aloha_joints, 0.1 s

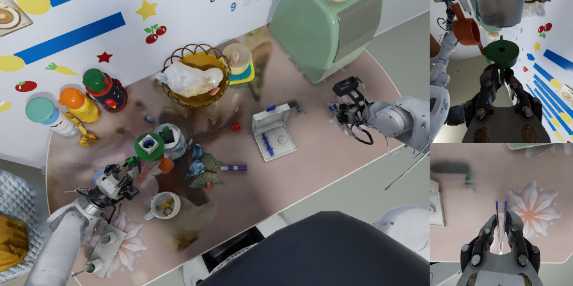R joints -11 20 -22 -104 -4 1 21, 260 -567 61, 46 -5 -89, -10 -99 0, 18. L joints 31 -46 1 -67 -129 35 -54, 453 98 186, 24 -97 7, 97 24 0, 8. Camera 213 -20 914, 22 -14 -97, -54 -84 0
[0.534, -0.804, 0.013, -1.169, -2.257, 0.614, -0.950, 0.07, -0.185, 0.352, -0.391, -1.808, -0.066, 0.017, 0.375, 0.15]

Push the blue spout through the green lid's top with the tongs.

[0.534, -0.804, 0.013, -1.169, -2.257, 0.614, -0.950, 0.00, -0.184, 0.409, -0.367, -1.947, -0.069, 0.091, 0.401, 0.14]
